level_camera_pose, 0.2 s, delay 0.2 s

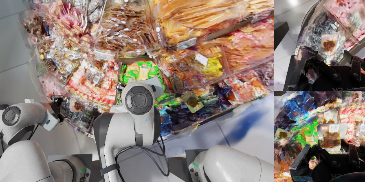R -12 803 233, -5 94 34, -92 -18 34, 65. L -366 1038 209, 22 94 26, -4 -26 96, 78. Camera 1852, 0 96 28, 100 0 0
R497701308495594534408482534065 L408760302522594526496474596078

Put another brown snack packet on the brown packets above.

R495673315496591541402488515064 L408760302521594526496474596078
